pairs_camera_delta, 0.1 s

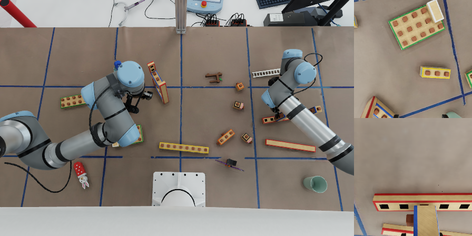R 533 -14 1055, 12 85 51, 99 -15 2, 43. L -179 -100 913, -14 10 98, -95 -29 -11, 57. Camera 1103, -2 -24 -97

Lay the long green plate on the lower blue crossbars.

R: position x=+0 y=+0 z=+0 grip=-40 | L: position x=-98 y=-14 z=+15 rotation rx=-8.5 ry=+5.1 rz=+22.8 grip=+1
